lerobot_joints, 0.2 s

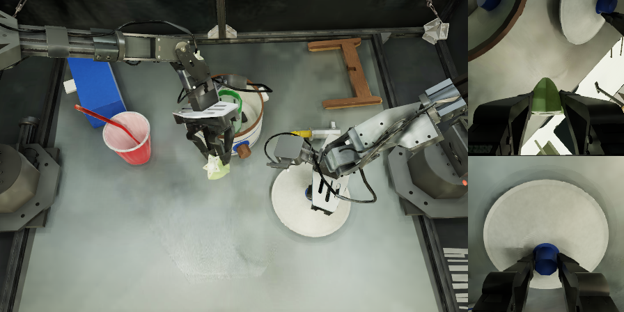R joints 12 -8 45 -8 44 38, -48 -185 60, 4 18 -98, -94 33 2, 24. L joints 17 17 8 -44 65 -13, 0 9 125, -57 -31 -76, -42 -68 60, 27. Camera -317 -14 778, 44 -1 -90, -3 -100 0
{"right_j1.pos": 12.3, "right_j2.pos": -8.0, "right_j3.pos": 45.1, "right_j4.pos": -8.0, "right_j5.pos": 44.3, "right_j6.pos": 38.0, "right_grip.pos": 45, "left_j1.pos": 16.8, "left_j2.pos": 17.5, "left_j3.pos": 7.5, "left_j4.pos": -44.3, "left_j5.pos": 65.3, "left_j6.pos": -12.5, "left_grip.pos": 49}

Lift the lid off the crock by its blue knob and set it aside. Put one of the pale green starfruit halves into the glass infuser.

{"right_j1.pos": 12.8, "right_j2.pos": -6.1, "right_j3.pos": 46.0, "right_j4.pos": -8.5, "right_j5.pos": 42.1, "right_j6.pos": 38.6, "right_grip.pos": 0, "left_j1.pos": 21.4, "left_j2.pos": 21.0, "left_j3.pos": -1.2, "left_j4.pos": -40.7, "left_j5.pos": 73.3, "left_j6.pos": -23.5, "left_grip.pos": 0}
